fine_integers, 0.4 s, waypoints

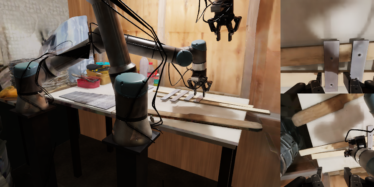R 437 -533 365, 34 -8 -94, 22 97 0, 46. L 590 -413 43, 34 -1 -94, 4 100 1, 46. Camera -571 -664 385, 83 47 -29, 49 -87 0
43748,-53318,36479,3160,27719,-530,4627,58964,-41256,4287,620,27990,-27,4621

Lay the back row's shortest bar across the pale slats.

43747,-53303,36459,3185,27714,-542,4578,59003,-41327,5644,641,27958,-95,4578
